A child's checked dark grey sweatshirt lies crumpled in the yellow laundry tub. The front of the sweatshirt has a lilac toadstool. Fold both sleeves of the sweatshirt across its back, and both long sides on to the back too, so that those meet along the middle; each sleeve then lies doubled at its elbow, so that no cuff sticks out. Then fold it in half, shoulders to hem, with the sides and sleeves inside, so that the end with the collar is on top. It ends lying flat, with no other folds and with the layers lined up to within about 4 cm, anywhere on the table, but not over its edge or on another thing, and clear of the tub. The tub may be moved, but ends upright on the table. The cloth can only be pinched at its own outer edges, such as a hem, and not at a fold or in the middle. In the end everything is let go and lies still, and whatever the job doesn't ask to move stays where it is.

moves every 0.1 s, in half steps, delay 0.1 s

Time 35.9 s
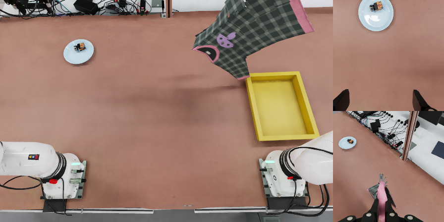C569 R579588387453576544568500573011e646591255 L380641401499600495600501505089e369589289

R460544462
R446556450504500502490
R438566438506498502490
R430576424506498504490
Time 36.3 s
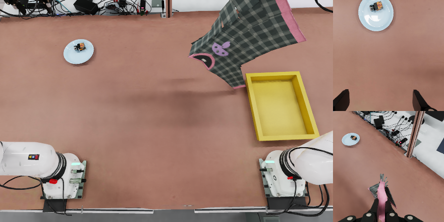C569 R573595381453577543567500574011e647593251 L380641401499600495600501505089e369589289

R422582414506496504490
R418588408504494504490
R414590404504492506490
R414592404502492508490
